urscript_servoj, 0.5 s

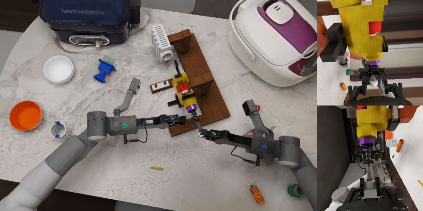R joints 24 61 -49 -93 126 57 34, 356 -84 184, 5 100 4, -3 4 -100, 22. L joints -15 41 35 -104 -133 43 3, 384 -6 186, 25 -97 -1, 0 -1 100, 31. Camera 178 29 949, 30 5 -95, 16 -99 0
servoj([0.4227, 1.0656, -0.8519, -1.6181, 2.2063, 0.9929, 0.5879]) # right
rq_move(176) # right
servoj([-0.2576, 0.7184, 0.6079, -1.8156, -2.3260, 0.7525, 0.0521]) # left
rq_move(144) # left

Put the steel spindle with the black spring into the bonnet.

servoj([0.4858, 1.0671, -0.9254, -1.6045, 2.2194, 0.9742, 0.6014]) # right
rq_move(255) # right
servoj([-0.2494, 0.7070, 0.5962, -1.8156, -2.3229, 0.7573, 0.0595]) # left
rq_move(138) # left
